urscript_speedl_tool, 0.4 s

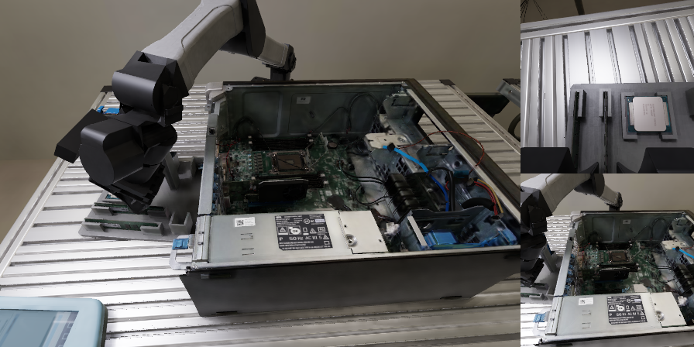R -223 416 306, -60 80 1, 7 4 100, 19. Camera 451, 1 73 69, 100 -2 0

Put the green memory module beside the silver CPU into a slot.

speedl(in_tool([-0.002, 0.001, 0.002, 0.00, 0.00, 0.00]), a=5)
rq_move(189)
